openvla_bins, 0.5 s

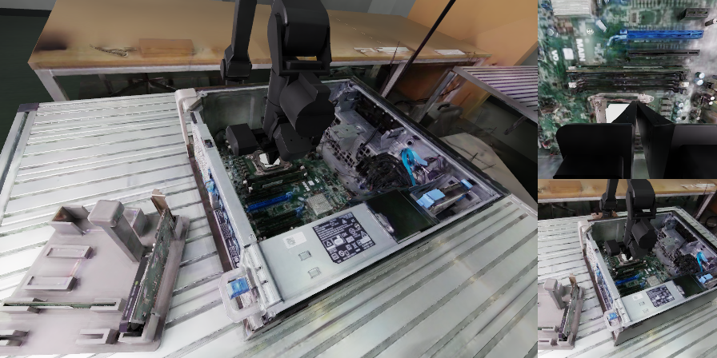R 5 -43 468, -14 64 76, -91 23 -36, 0. Camera 398, 14 -64 -75

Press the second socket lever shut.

120 142 142 128 128 128 0
